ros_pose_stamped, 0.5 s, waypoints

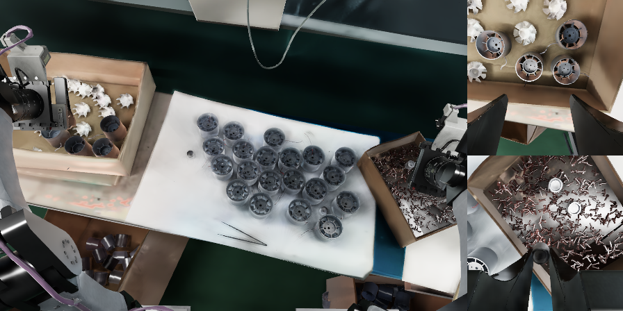R 305 -370 125, 52 -14 -84, -26 -96 0, 17. L 404 412 194, 57 0 -82, 1 -100 0, 66. Camera 49 25 814, 41 1 -91, 2 -100 0
right_pose: {position: {x: 0.3054, y: -0.3698, z: 0.1249}, orientation: {x: 0.951, y: -0.128, z: 0.278, w: 0.037}}
right_gripper: {position: 0.0166}
left_pose: {position: {x: 0.4038, y: 0.4116, z: 0.1936}, orientation: {x: 0.955, y: 0.004, z: 0.297, w: 0.000}}
left_gripper: {position: 0.0657}

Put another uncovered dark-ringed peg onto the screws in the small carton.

right_pose: {position: {x: 0.2974, y: -0.4183, z: 0.0719}, orientation: {x: 0.946, y: -0.148, z: 0.285, w: 0.036}}
right_gripper: {position: 0.0000}
left_pose: {position: {x: 0.4037, y: 0.4115, z: 0.1933}, orientation: {x: 0.956, y: 0.005, z: 0.294, w: 0.001}}
left_gripper: {position: 0.0662}
